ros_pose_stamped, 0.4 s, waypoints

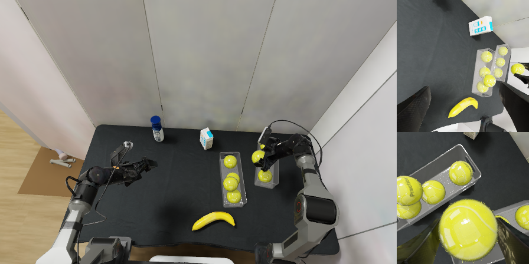R 375 -272 175, 20 38 -90, 88 -47 0, 64. L 261 192 254, 46 -54 -70, 23 -70 68, 92. Camera -91 0 1060, 55 0 -83, 4 -100 2
right_pose: {position: {x: 0.3751, y: -0.2723, z: 0.1747}, orientation: {x: -0.836, y: -0.503, z: -0.186, w: 0.114}}
right_gripper: {position: 0.0641}
left_pose: {position: {x: 0.2607, y: 0.1925, z: 0.2539}, orientation: {x: 0.902, y: 0.195, z: 0.184, w: 0.337}}
left_gripper: {position: 0.0917}

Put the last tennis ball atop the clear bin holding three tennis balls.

right_pose: {position: {x: 0.3872, y: -0.3268, z: 0.1585}, orientation: {x: -0.838, y: -0.518, z: -0.155, w: 0.076}}
right_gripper: {position: 0.0491}
left_pose: {position: {x: 0.2600, y: 0.2090, z: 0.2572}, orientation: {x: 0.911, y: 0.173, z: 0.222, w: 0.302}}
left_gripper: {position: 0.0922}
